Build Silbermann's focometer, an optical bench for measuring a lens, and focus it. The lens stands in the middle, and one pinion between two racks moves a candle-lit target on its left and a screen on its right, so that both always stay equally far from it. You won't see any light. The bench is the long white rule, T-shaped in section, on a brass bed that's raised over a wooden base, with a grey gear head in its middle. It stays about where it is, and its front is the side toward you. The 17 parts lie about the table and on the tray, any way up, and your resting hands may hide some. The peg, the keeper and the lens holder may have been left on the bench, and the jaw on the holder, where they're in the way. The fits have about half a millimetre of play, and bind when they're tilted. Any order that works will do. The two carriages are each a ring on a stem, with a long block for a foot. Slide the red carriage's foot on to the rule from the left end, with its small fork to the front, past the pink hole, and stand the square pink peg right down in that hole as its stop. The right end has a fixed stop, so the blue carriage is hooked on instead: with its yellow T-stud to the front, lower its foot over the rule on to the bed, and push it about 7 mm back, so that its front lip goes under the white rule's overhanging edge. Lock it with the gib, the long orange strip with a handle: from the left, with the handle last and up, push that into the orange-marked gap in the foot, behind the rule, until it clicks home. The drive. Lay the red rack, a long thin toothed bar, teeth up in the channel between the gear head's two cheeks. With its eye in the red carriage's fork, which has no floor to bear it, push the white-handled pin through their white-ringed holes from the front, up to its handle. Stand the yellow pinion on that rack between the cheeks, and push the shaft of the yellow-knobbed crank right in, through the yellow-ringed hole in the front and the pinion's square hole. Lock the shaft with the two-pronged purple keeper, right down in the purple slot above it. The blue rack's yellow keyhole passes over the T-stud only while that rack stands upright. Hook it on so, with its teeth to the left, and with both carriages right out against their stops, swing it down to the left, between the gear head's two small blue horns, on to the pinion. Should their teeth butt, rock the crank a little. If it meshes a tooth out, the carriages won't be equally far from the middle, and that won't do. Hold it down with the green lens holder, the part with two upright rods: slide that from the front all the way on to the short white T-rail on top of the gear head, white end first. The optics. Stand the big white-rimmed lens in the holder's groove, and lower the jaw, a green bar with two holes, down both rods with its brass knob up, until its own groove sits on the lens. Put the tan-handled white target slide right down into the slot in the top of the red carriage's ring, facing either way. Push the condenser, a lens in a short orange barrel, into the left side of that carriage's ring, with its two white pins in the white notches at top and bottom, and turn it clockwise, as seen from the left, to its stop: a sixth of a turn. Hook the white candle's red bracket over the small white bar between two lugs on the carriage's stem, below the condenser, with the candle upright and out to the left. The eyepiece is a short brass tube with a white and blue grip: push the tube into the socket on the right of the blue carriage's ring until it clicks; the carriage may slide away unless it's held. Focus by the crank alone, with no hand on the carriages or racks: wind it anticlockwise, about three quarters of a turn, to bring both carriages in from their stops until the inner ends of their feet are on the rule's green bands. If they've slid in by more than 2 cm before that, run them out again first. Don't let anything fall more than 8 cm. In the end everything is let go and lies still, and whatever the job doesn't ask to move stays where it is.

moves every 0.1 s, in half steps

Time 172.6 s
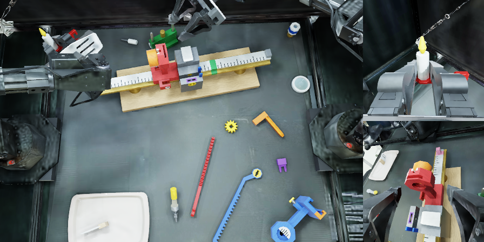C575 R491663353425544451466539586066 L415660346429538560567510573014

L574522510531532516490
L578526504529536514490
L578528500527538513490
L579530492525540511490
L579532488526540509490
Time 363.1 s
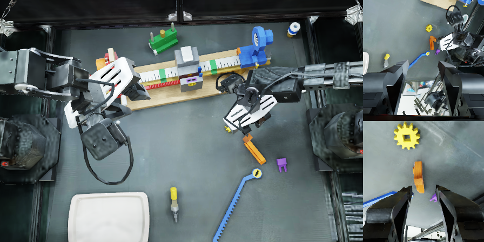C575 R546704299517596477584498555033 L475634297552585508577450539043

R488504495500494506500
R488506493500492506500
R490510492500492504500
R491510490500492504500
R490504493500494504500
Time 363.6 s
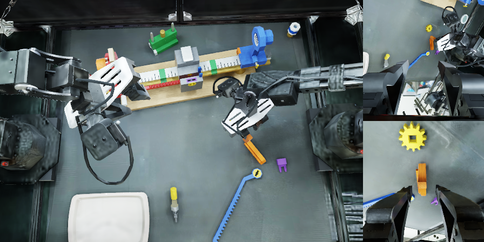C575 R545706298517596477581500558033 L475634297552585508577450539043

R490498497502496506500
R490494499502498506500
R492494500
R492494502
R492494502
R492494502
R492494502
R492494502
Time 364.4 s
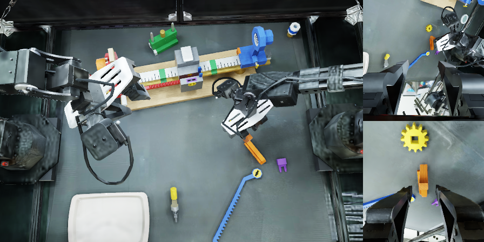C575 R544707298516596477581500558033 L475634297552585508577450539043

R492492500
R494492500
R494494500
R496494500
R496492500
R496494500
R496494500
R496494500
R496494500
R496494500
R496494500
R494496502
R498498500
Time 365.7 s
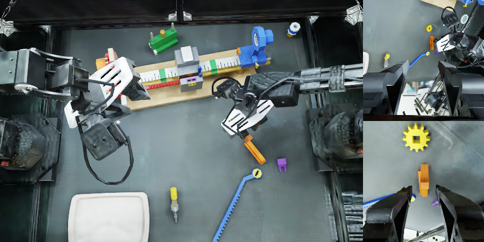C575 R544706298515596477581501559033 L475634297552585508577450539043

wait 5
R500504500
R504508498500500498500
R506512498
R506516496
R508522494
R510522495
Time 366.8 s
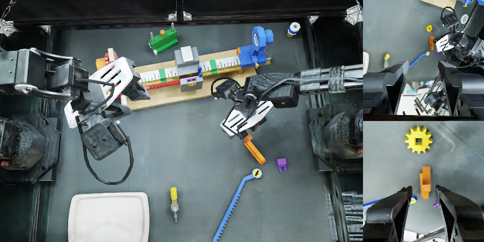C575 R543707297514597478581502559033 L475634297552585508577450539043

R512524495
R512526495498500494500
R510522495
R510520497
R510516497
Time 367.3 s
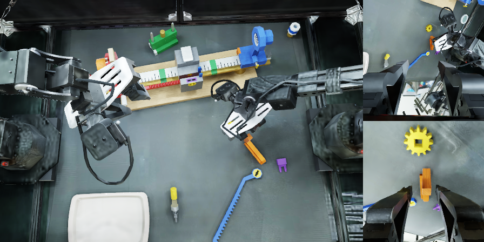C575 R543709297514597478580502559033 L475634297552585508577450539043

R506510498
R508510496
R508510496
R506508498
R508510498
R506510498
R506510498
R506508498
R508508496
R506508498
R506510498
R506510498
R506508498
R508508498
R506508498
R506510498
R506510498
R506508498
R506508498
R506508498
R506510498
R506510498
R506506498
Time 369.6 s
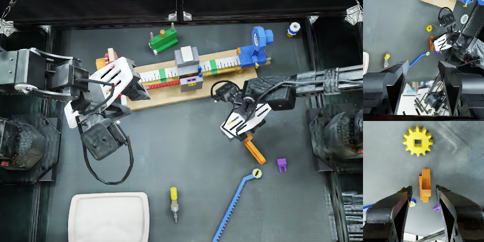C575 R544710297515596478580501559033 L475634297552585508577450539043

R506506498
R506506498
R504506500
R508508496
R512510497
R510508499
R508506498
R504504498
R504504498
R504504498
R504504498
R504504498
R504504498
R504504498
R506506498
R504504500
R504504500
R504504500
R504502500
hold
R504502500
hold
hold
R504502500
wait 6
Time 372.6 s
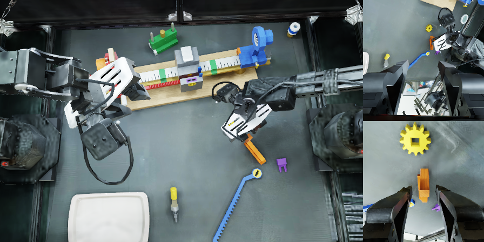C575 R545711296516596478580500559033 L475634297552585508577450539043

R500500500500500500467
R500500500500500500467
R500500500500500500481
R500500500500500500487
R500500500500500500487
R500500500500500500487
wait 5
R498478502500502502490
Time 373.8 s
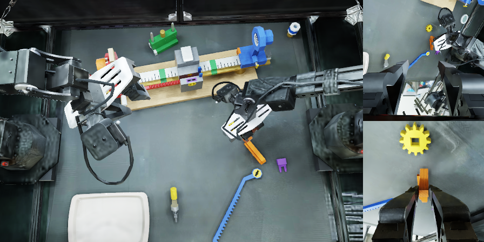C575 R545711296516596477580500559014 L475634297552585508577450539043

R498456506
R491430512
R481412519
R468414534502492504490
R460422546502484504490
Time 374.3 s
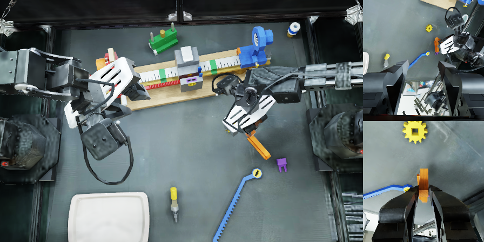C575 R544698299519596478578499562014 L475634297552585508577450539043

R449436557504474506490
R445450563504470504490
R455468550504476504490
R455470554504476504490
R451468562506470506490
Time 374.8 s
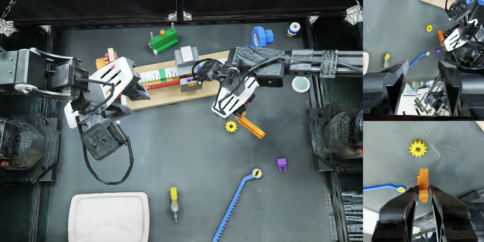C575 R535690310522596484562499578014 L475634297552585508577450539043

R457470556506474506490
R459470562506474504490
R454466570506470504490
R461470562506476504490
R465468566506476502490
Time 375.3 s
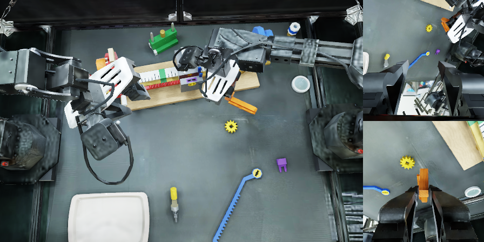C575 R528686322525597492543497590014 L475634297552585508577450539043

R464466572506470500490
R467468566504474500490
R468472572504476502490
R466476578504472502490
R470478571504476502490
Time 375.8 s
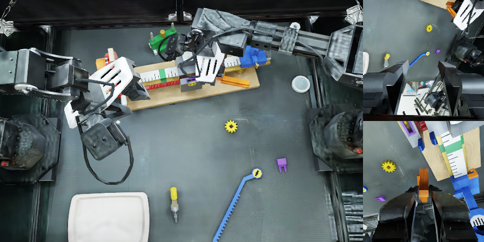C575 R522683336528596499520495598014 L475634297552585508577450539043

R470486573502476502490
R468492578498472504490
R470496573498474504490
R474502575498476504490
R474506573498474504490
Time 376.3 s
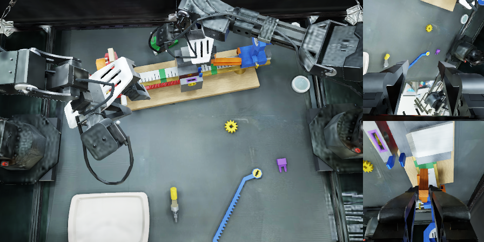C575 R517685350530595502498499600014 L475634297552585508577450539043

R475504567498478506490
R481506557500482506490
R486506545500484506490
R488504537500486506490
R491496518502492508490
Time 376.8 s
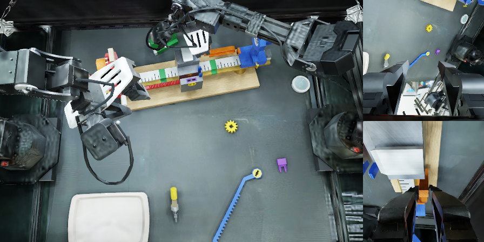C575 R514691359530595503483503598014 L475634297552585508577450539043

R494488504504494508490
R496484498504496508490
R496480496504498506490
R496478496504500508490
R496478502504500506490
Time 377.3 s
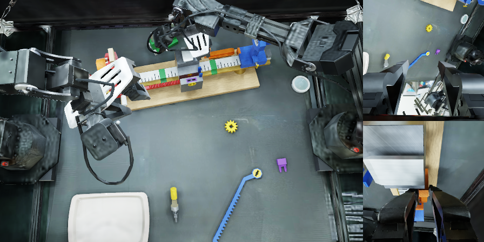C575 R515694359530596503481503598014 L475634297552585508577450539043

R496480504504500506490
R496480506504502506490
R496480506504502506490
R496478506504502504490
R498478506
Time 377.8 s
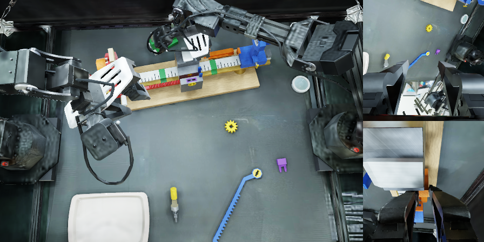C575 R514695359529596503481503598014 L475634297552585508577450539043

R498480506
R496480506504502506490
R496478506504502506490
R496478506504502504490
R498478504
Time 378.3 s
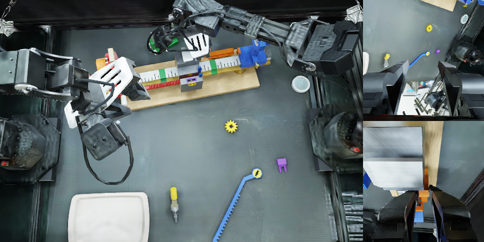C575 R514695359529596503481503598014 L475634297552585508577450539043

R496478504502502506490
R496478508504502506490
R496478506504502506490
R496478504
R498476498
R500476494502500506490
R499472490502498506490
R496466492504498508490
R495466488504500508490
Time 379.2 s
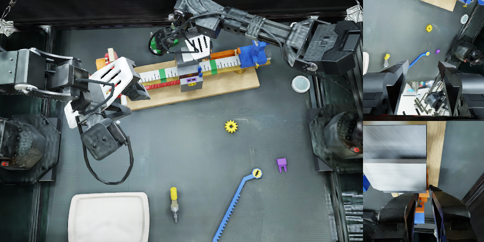C575 R515696358530595503481503598014 L475634297552585508577450539043

R495470482504500506490
R495470480502500506490
R493472482502498506490
R493474484502498506490
R493478478
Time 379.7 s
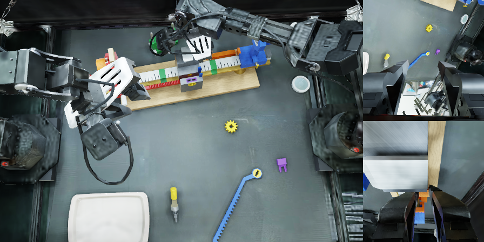C575 R516697358529596504481502598014 L475634297552585508577450539043

R495482476
R491482474
R491480476
R491478476
R489478477
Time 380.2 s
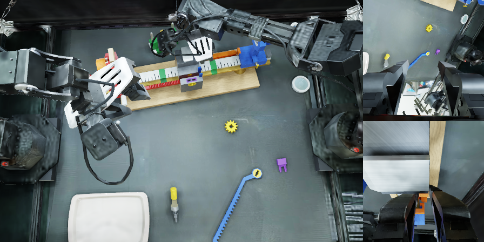C575 R517698358529596505481501598014 L475634297552585508577450539043

R489476475
R489476475
R489476475
R489476473
R489476475
R500500500500500500490
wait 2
R496490498
R496488498
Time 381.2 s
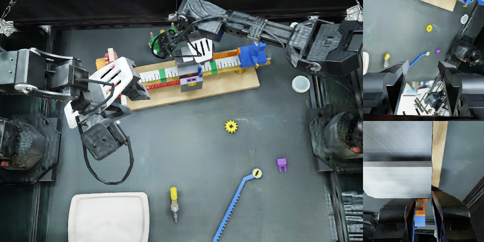C575 R517699358530595504481501598014 L475634297552585508577450539043

R496488500
R496488500
R496488500
R492492504
R488492507
R486494507
R484490507
R479484511
R480486509
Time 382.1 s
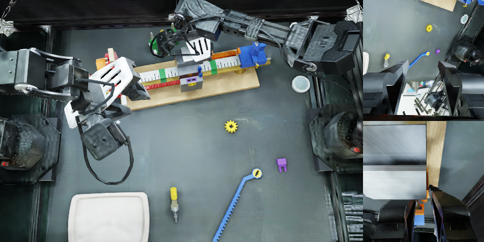C575 R516698359531595504482502598014 L475634297552585508577450539043

R500500500500500500490
R500500500
hold
R496498500
R496498500
R498492502
R498488504
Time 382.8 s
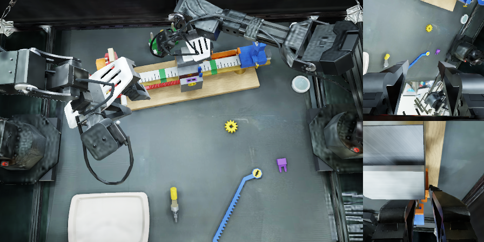C575 R517698359532595504482502598014 L475634297552585508577450539043

R498484504
R498480506
R494476508
R492472508502500506490
R494478508
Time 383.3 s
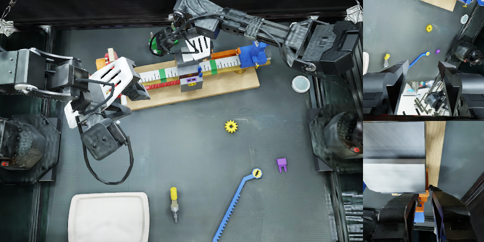C575 R516697358532595503481503598014 L475634297552585508577450539043

R494478506
R492472504502500506490
R490472501502498506490
R490470501504498508490
R488468499504498508490
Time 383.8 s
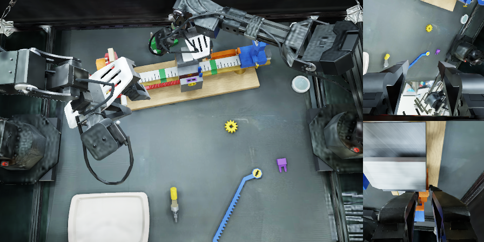C575 R516696358532595503481503598014 L475634297552585508577450539043

R488466499503498510490
R490468499502500508490
R490468501504500508490
R492470502504500508490
R492472502504500508490
R492472502504500508490
R494472502504500506490
R494470502502500506490
R494472502502500506490
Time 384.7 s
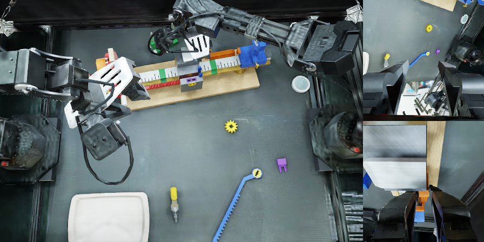C575 R515695358530595503481503598014 L475634297552585508577450539043

R494472502504500506490
R496474502504500506490
R494472502504500506490
R496474502504500506490
R494472502504500506490
R494474502502500506490
R494472504504500506490
R494472502504500506490
R494472502504500506490
R494474502504500506490
R494472502504500506490
R496474504504500506490
R494472502504498506490
R496474502504500506490
R494474502502500506490
R496474504504500506490
R494472502504500506490
R494472502504500506490
R496474504502500506490
R494472504504500506490
R496474502504500506490
R496474502504500506490
R496470502504500506490
R496466500504500508490
R496460500504500508490
R496458498503498510490
R496462496504498508490
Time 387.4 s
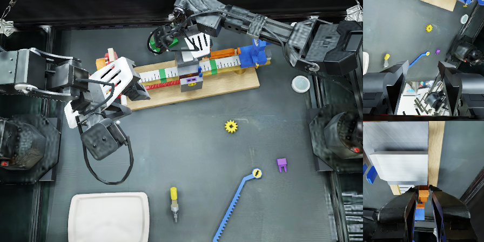C575 R515693358528596503481502598014 L475634297552585508577450539043

R498466494504500508490
R499474490504500506490
R499476490504500506490
R498480492504500506490
R500480494
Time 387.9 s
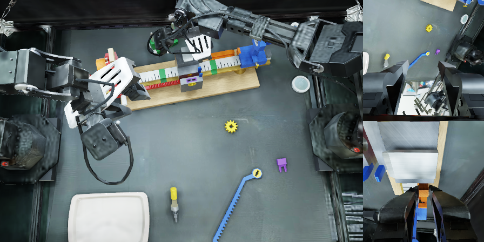C575 R515692356527596504480501598014 L475634297552585508577450539043

R498476498
R498476500
R498476500
R498476500
R498476500
R498476500
R498476500
R498476500
R498476500
R498476500
R498480498
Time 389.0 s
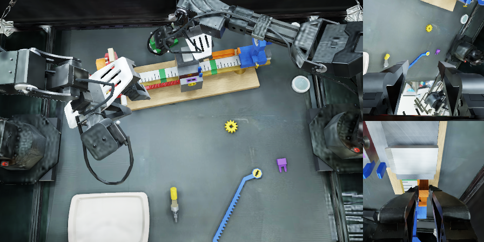C575 R515690356526596505480500598014 L475634297552585508577450539043

R498488498
R500494502
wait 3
R502504504500502498490
R504510506
R504516508498502496490
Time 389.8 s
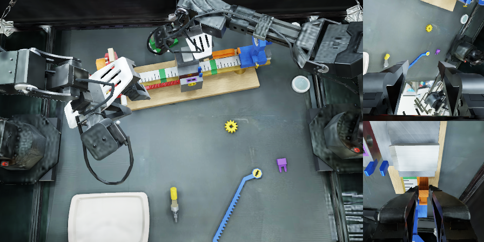C575 R515689356525597505480500598014 L475634297552585508577450539043

R504516508
R502518508
R499520512498500494490
R501524510498500494490
R504528508498502494490
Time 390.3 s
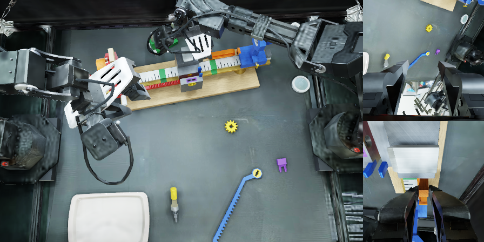C575 R515690356527596505480501598014 L475634297552585508577450539043

R504524506
R502522504
R502522506
R502522504
R504520506
R502518504
R502518504500500498490
R502518500
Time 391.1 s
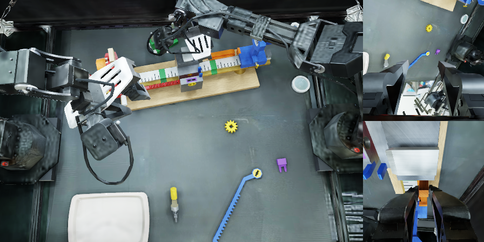C575 R515691356527596505480501598014 L475634297552585508577450539043

R502520498
R504520496
R504520494
R506522492
R507522490
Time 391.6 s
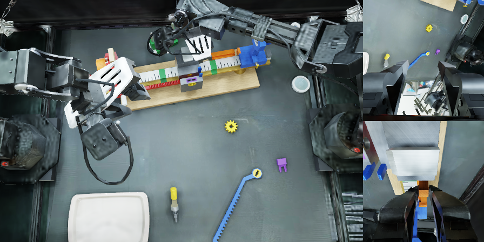C575 R515691356526596506480499598014 L475634297552585508577450539043

R507520490
R504522492
R504524494
R504522494
R504524494496500494490
R504524494496500494490
R504524494496500494490
R504524494
R504526494496500494490
R504524494
R504526494496500494490
R504526494496500494490
R504526494496500494490
R504526494496500494490
R504524494
R504522494
R504522494
R504522498
R506524502496500496490
R504518506
R502514508498500498490
R500512508
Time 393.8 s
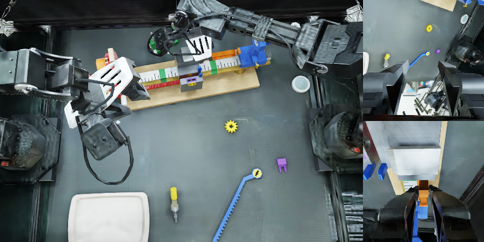C575 R515691356526596506481499598014 L475634297552585508577450539043

R499514512
R497514514
R499514516
R499516516
R499514516
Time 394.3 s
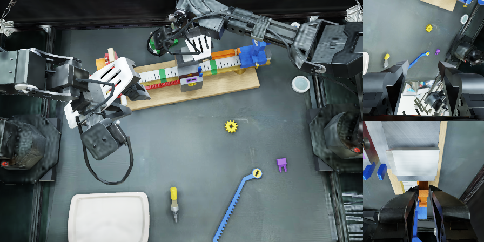C575 R514691356527596506480500598014 L475634297552585508577450539043

R501512514
R501512512
R501512512500500500490
R501512512
R501512512
R501512512
R501512512
R501510512
R501510512
R501512512
R501512512
R503508516
R503504522
R503504524
R503510522
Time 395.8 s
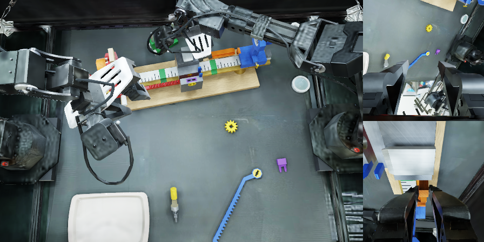C575 R515691357527596505480500598014 L475634297552585508577450539043

R503516514
R501516510
R503512510
R504510508
R504510508
R504508508
R502508508
R502508508
R503508510
R502508508
R503508510
R502506508
R502506508
R502506508
R502506508
R504506506
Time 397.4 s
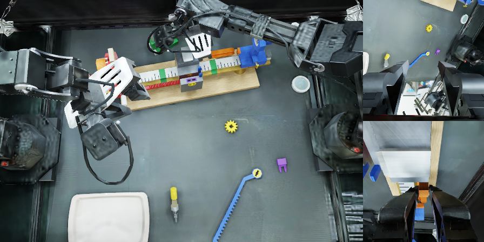C575 R514692358526596506480500598014 L475634297552585508577450539043

R508506502
R506506496
R507504490
R505500490
R502496492
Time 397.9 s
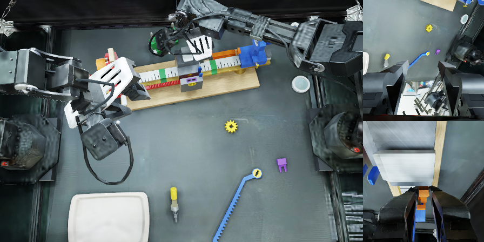C575 R516694357527596505480500598014 L475634297552585508577450539043

R500494492
R500494494
R501496490
R501498488
R503500488
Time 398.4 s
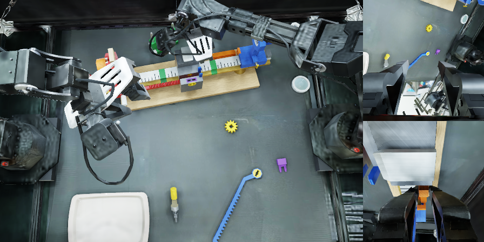C575 R516694357527596506480500598014 L475634297552585508577450539043

R501504486
R501504486
R501504488
R501504488
R501504488
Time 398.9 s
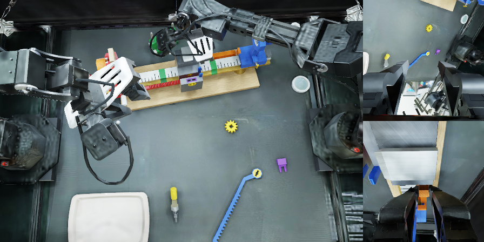C575 R516694357526596506481499598014 L475634297552585508577450539043

R499504488
R501504490
R499504490
R499504490
R501506488
R501506490
R499502486
R497500482
R495500480
R493500478
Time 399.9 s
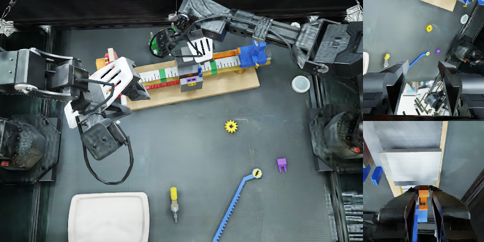C575 R516694356526596506481499598014 L475634297552585508577450539043

R493500480
R495500486
R498502492
R499502490
R499502490
R498502492
R498502492
R498500492
R498500492
R498500492
R498502492
R498500492
R498502492
R502500496
R504498502498500502490
R506498506
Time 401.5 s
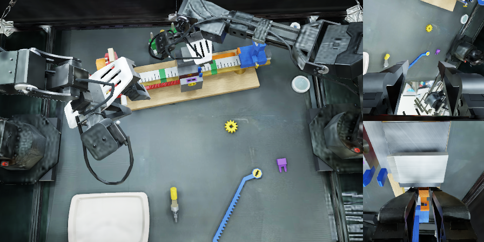C575 R515694355526596506480499598014 L475634297552585508577450539043

R512498509
R515496511
R515496511
R518498509
R519498511
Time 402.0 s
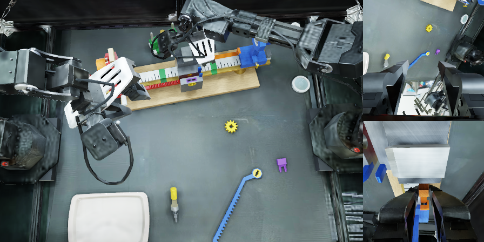C575 R517694355525597506480499598014 L475634297552585508577450539043

R519498511
R519498511
R523498511
R522500509
R524498509
